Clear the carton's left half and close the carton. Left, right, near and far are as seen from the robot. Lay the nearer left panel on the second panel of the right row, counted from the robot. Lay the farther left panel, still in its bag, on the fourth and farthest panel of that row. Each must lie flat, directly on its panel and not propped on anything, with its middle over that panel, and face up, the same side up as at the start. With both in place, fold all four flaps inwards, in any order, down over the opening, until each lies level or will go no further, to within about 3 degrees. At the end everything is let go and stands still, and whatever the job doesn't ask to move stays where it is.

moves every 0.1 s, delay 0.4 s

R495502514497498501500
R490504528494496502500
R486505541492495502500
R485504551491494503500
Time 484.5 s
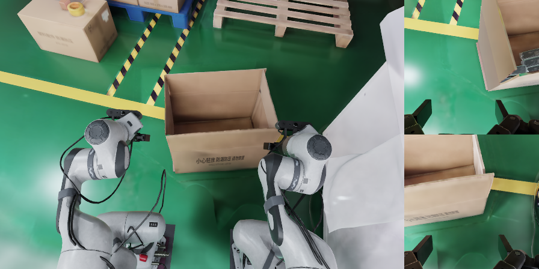C560 R579726364501589546600503492088e553675217 L429725375503589546600500492088e433676225

R485505557490494503500
R485505559489495504500
R485504559489494504500
R485504559489494504500
R485503558489493503500
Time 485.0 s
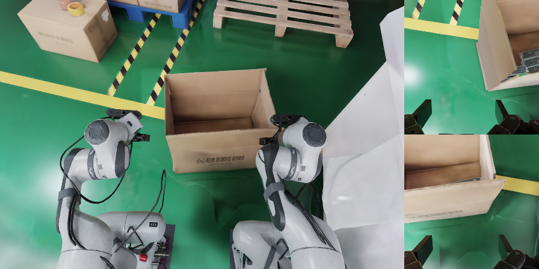C560 R575728371498591540600503497088e558667226 L429725375503589546600500492088e433676225

R485505556489493503500
R485506554488493504500
R486506551488493504500
R490518539488494503500
R493529528488495503500
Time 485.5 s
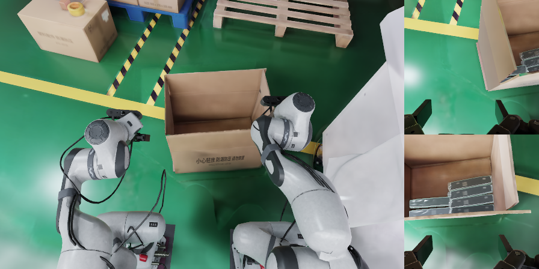C560 R569731389493595529600507503088e562653251 L429725375503589546600500492088e433676225

R496525516491497502500
R498529506491498502500
R499531498492499502500
R499527483492499502500
R500523469492499502500
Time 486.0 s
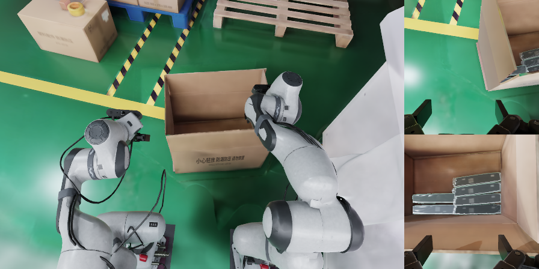C560 R564739403490598516599509508088e562649274 L429725375503589546600500492088e433676225

R500513471494499502500
R501506463496499501500
R501501455497499501500
R501499456497499501500
R503502450497499500500
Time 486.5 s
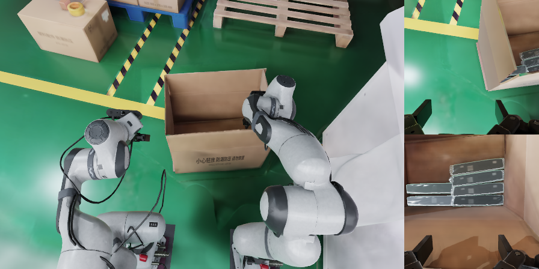C560 R564751401490599505599510507088e562649282 L429725375503589546600500492088e433676225

R505505447497499500500
R506504455
R506510455
R506515455
R506513464
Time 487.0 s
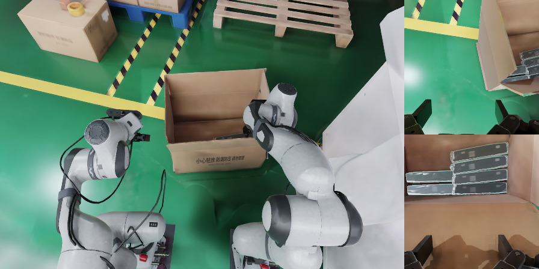C560 R563754390488599501599512506088e562649276 L429725375503589546600500492088e433676225

R506517465
R507521465502498498500
R501516486500501498500
R495510508498504498500
R490503529496507498500
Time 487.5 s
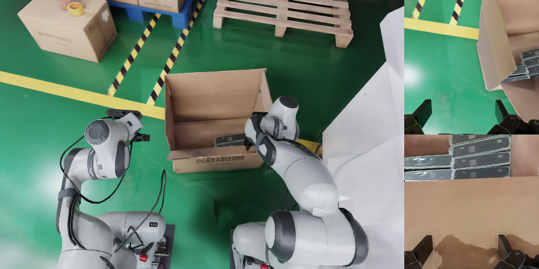C560 R564760376487599497599513506088e563649267 L429725375503589546600500492088e433676225

R489500533496507498500
R485500541494508499500
R483501545492509499500
R480500549491510500500
R483499540492508500500
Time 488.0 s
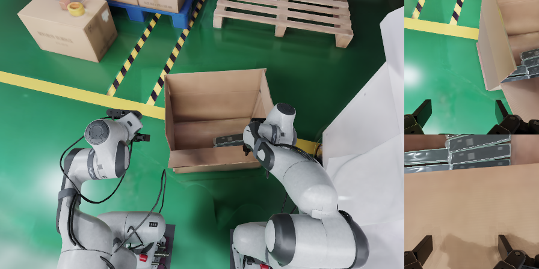C560 R563764374489599496599512503088e562649267 L429725375503589546600500492088e433676225

R483499541491509501500
R482499542491509501500
R480498546490510501500
R483497539492508500500
R482498541491509500500
